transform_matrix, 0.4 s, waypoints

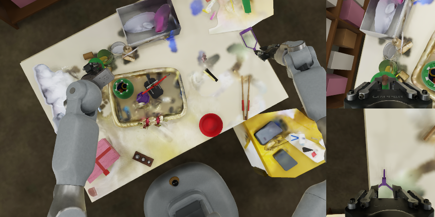R 566 -650 50, 40 0 -92, 0 100 0, 28. L 786 -1 238, 49 -20 -85, -87 -19 -46, 13. Camera 469 -108 1263, 5 -3 -100, -47 -88 0
right matrix: -0.917 0.000 0.400 0.566 0.002 1.000 0.004 -0.650 -0.400 0.004 -0.917 0.050; gripper: 0.028
left matrix: 0.070 -0.870 0.489 0.786 -0.963 -0.188 -0.196 -0.001 0.262 -0.457 -0.850 0.238; gripper: 0.013

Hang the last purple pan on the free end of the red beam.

right matrix: -0.920 0.003 0.392 0.576 0.000 1.000 -0.006 -0.651 -0.392 -0.006 -0.920 0.021
left matrix: 0.068 -0.869 0.489 0.786 -0.963 -0.185 -0.196 -0.001 0.261 -0.458 -0.850 0.238; gripper: 0.000
